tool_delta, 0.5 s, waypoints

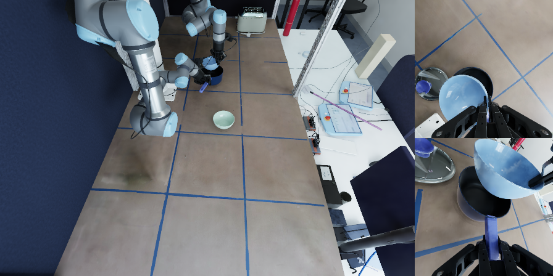R -2 920 1128, 54 81 24, 84 -49 -23, 28. L 67 814 1222, 0 100 1, 73 0 -68, 7. Camera 987, -1 82 58, 100 1 0

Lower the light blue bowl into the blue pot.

R500500500500500500472 L501498594500500500493
